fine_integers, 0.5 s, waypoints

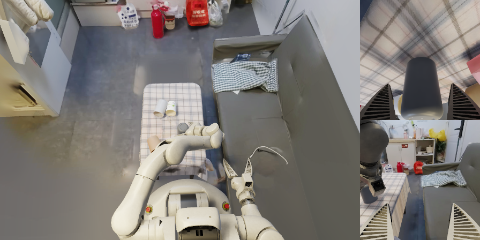R 339 -262 176, 93 -1 -37, -1 -100 -1, 119. L 589 10 57, 44 46 -77, -72 69 0, 118. Camera -22 60 1354, 47 -2 -88, -4 -100 0
33890,-26202,17617,25955,-274,17692,11914,58852,994,5712,-9752,22779,3515,11817

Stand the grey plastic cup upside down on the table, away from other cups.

33890,-26202,17616,25955,-274,17692,11914,57220,-680,12509,-9777,22784,3519,11984
